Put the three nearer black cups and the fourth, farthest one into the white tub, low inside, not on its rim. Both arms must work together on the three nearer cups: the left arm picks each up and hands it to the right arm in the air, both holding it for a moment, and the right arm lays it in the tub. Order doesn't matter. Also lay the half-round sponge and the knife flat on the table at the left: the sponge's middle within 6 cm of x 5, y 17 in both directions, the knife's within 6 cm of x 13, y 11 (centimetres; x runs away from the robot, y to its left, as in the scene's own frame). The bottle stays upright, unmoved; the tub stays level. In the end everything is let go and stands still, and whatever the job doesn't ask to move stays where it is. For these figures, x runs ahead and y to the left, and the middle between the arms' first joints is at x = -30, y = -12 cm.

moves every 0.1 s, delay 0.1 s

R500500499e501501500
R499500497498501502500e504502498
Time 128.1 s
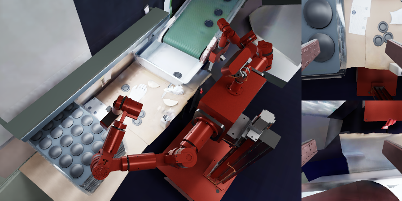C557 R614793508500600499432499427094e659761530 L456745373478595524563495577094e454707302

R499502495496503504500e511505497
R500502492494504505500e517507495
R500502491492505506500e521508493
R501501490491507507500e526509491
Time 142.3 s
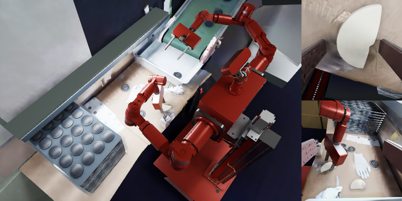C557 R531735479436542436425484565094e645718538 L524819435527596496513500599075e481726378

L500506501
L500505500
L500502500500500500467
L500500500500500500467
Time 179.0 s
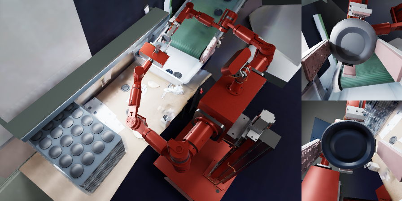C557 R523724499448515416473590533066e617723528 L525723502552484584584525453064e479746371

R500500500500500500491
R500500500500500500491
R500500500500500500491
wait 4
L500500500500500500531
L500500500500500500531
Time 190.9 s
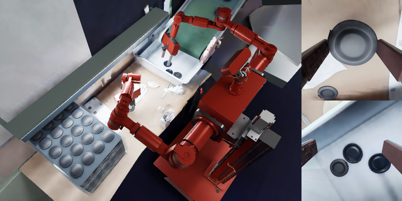C557 R524780508473588461472531591094e609713522 L467806428500600499419500441067e469708364

R480395464451521510500e515506512
R490387481453516509500e515505511
R500390496458511509500e513504509
R508403506465507509500e512504508
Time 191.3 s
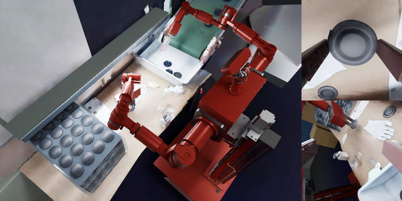C557 R519734498450542424485582556094e614716526 L467806428500600499419500441067e469708364

R512425510474504507500e509503506
R510457508485501504500e505501503
R504485504495500502500e501499501
R501497501
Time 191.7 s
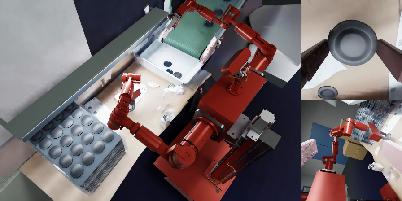C557 R522714501445518418481592533094e617716528 L467806428500600499419500441067e469708364

hold
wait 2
L506500505502499498490e499501499
L524498520506495493490e500504500
L547494539511491486490e501510503
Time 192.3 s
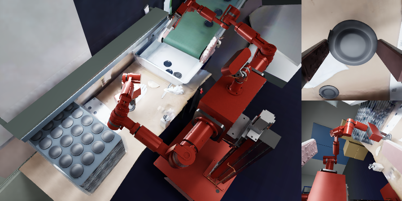C557 R522714501445518418481592533094e617716528 L471805431504600503421505439067e469709365

L568486555516488479490e502515504
L583473566518484472490e502520505
L590455571518480465490e503524506
L590436571516477458490e504527506
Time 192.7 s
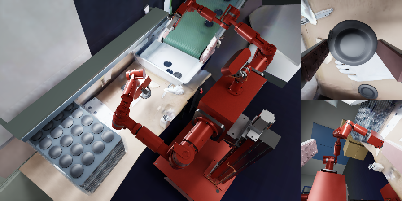C557 R522714501445518418481592533094e617716528 L499796454533590529443543430067e470715366

L580418568514476453490e506529506
L563404562511477449490e507531506
L540396553507478447490e508531505
L516399543503480447490e508530504
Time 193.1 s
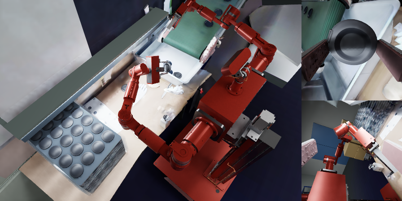C557 R522714501445518418481592533094e617716528 L529759482566544561513573433067e472727368

L495408534501483449490e508528502
L480424525500486454490e507525501
L473442517499489462490e506521500
L474460511499493471490e505516500
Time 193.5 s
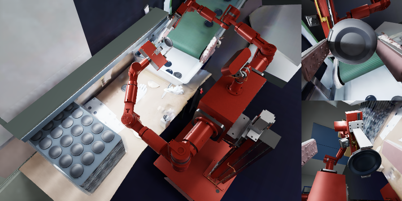C557 R522714501445518418481592533094e617716528 L525720497561491579576537446067e475738370

L483478506500496483490e504509500
L494493502500498494490e501504500
hold
hold
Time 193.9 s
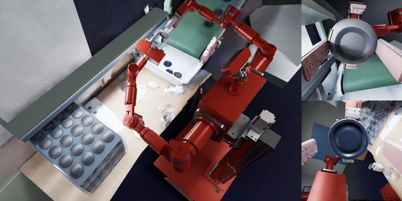C557 R522714501445518418481592533094e617716528 L521714498556482581582526449067e476741370

hold
hold
R495501494e499502499
R488503482e497506498
R487502480e497506498
